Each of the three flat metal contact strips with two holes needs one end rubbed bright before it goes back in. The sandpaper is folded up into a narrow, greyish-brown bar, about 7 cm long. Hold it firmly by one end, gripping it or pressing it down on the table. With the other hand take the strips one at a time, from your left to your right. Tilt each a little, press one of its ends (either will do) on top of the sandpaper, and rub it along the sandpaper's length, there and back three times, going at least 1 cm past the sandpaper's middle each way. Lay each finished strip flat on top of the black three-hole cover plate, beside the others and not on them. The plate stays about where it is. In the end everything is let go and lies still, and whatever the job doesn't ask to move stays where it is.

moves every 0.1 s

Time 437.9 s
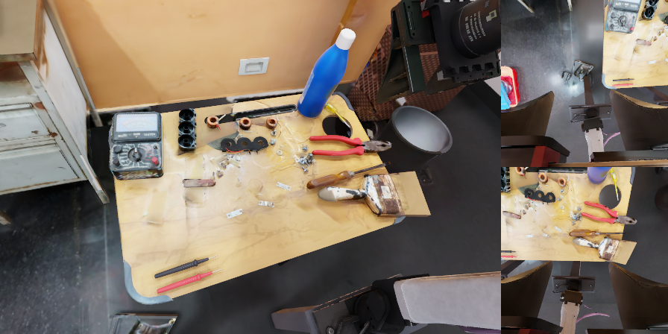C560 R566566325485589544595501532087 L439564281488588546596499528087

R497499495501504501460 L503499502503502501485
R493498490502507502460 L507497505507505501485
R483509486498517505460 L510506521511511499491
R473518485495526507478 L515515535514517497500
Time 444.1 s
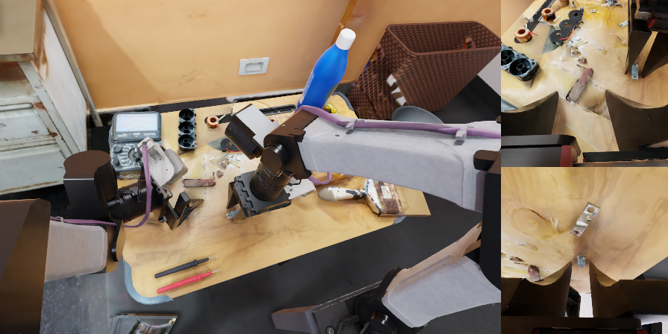C560 R514637300490599496538500408026 L493634312577527557560499420073

R501504499 L501504497499499500500
R501504499 L500504497
R501504499 L500505496
R501504499 L499505496
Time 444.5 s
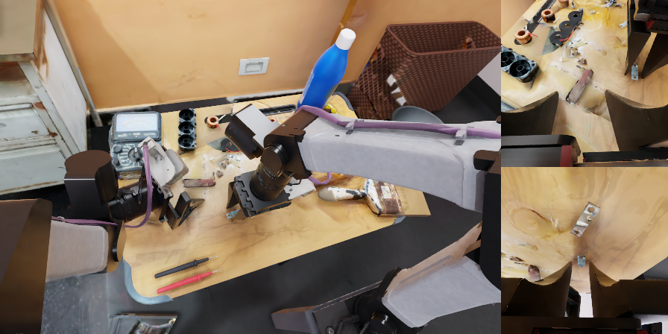C560 R514637300490599496538500408026 L493634312577527557559500420073

R501504499 L499505496
R501504499 L499505496
R501504498 L499505496
R501504498 L499505496
R501504498 L499505496
R501504498 L499505496
R501504498 L499505497
R501504498 L499504497
R501504498 L499504498
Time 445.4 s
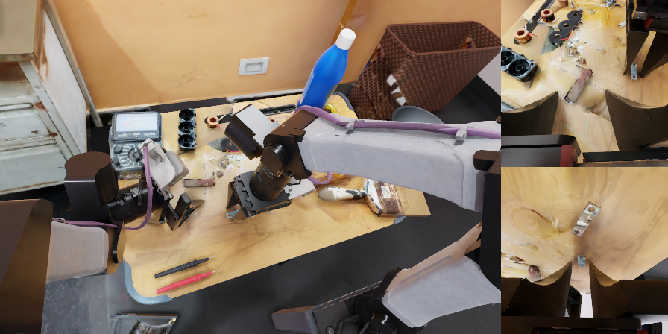C560 R514637300490599496538500408026 L493634312577527557559500420073

R501504498 L499504498
R501504498 L499504498
R501504498 L499504498
R501504498 L499504498
R501504498 L499504498
R501504498 L499504498
R501504498 L499504498
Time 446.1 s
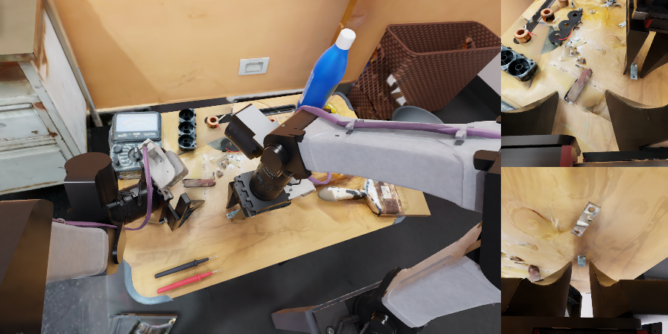C560 R514637300490599496538500408026 L493634311577527558560500420073

R501504499 L499504499
R501504498 L499504499
R501505498499500499474 L499503498498500500460
R501505498499500499474 L498504498498500500460
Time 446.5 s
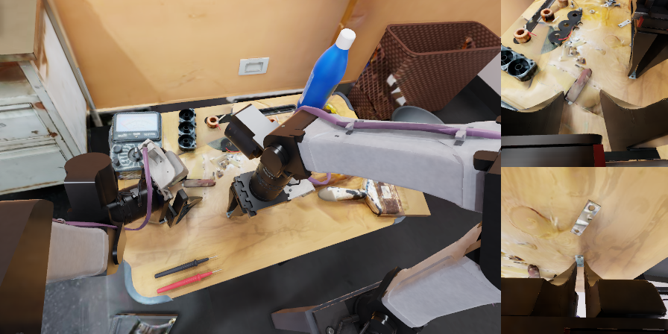C560 R514637300490599496539500408010 L493634311577527557560500420044

R502505499499500499490 L498503498499499500460
R503505499499500498491 L498503499499499500476
R499490503501500501491 L498504499498499500484
R495474506503500503491 L497504499498499501489
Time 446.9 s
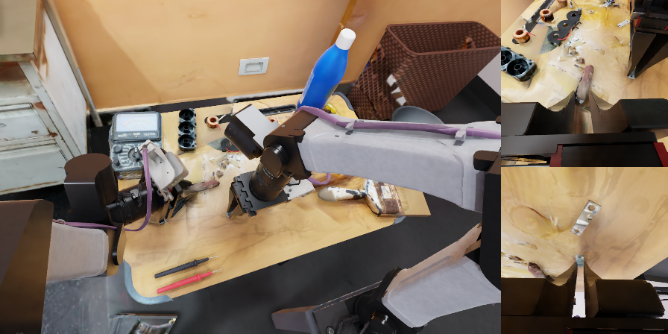C560 R514637299490599495539499408009 L493634311578526557559500420021

R497460513504499502491 L497503499498499501489
R497445522506498503491 L497503500499499501489
R492454539512487495491 L497502500
R490470550516476485491 L497503500
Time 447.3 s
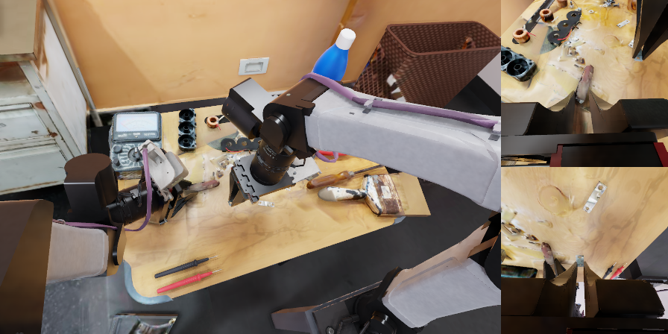C560 R512626305495600498543500410009 L493634311578526557559500420021

R491487558519470478491 L497503500
R497496558520468474491 L497503499
R496500544516476483491 L497503499
R494502532512485492491 L497503500
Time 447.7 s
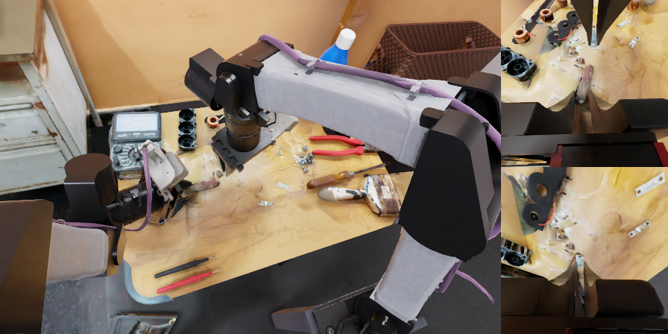C560 R510627319515598514565501424009 L493634311578526557559500420021

R500508514506493495492 L497503499
R501512505502497496492 L497503500
R502509501501498497492 L497503500
R502507499500498498491 L497503499
